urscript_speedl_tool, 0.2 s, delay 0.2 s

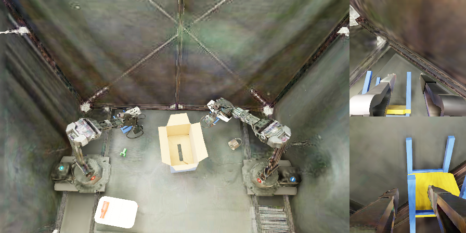R 286 1163 580, 15 98 14, -69 0 72, 28. L -294 1174 608, -41 71 57, 80 -1 60, 39. Camera 1239, 1 90 44, 100 -1 0

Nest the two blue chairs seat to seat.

speedl(in_tool([0.000, 0.000, 0.000, 0.00, 0.00, 0.00]), a=5) # right
rq_move(118) # right
speedl(in_tool([0.000, 0.000, -0.003, 0.00, 0.00, 0.00]), a=5) # left
rq_move(60) # left
